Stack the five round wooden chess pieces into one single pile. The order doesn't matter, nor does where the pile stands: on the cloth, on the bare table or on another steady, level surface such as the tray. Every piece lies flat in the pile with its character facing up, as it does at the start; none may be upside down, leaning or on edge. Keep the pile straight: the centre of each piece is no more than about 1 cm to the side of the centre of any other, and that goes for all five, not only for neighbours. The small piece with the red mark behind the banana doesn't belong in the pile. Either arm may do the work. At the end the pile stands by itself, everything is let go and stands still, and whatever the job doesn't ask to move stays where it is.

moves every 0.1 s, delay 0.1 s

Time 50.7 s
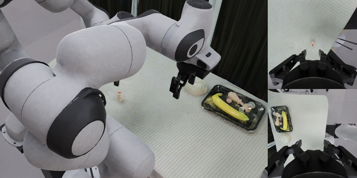C547 R545680417500600499434500425085e464594331 L485721472489599505462500408051e404586439

hold
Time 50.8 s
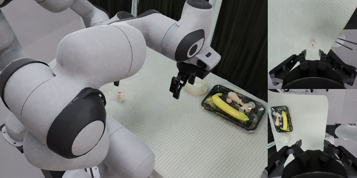C547 R545680417500600499434500425085e464594331 L485721472489599505462500408051e404586439

done
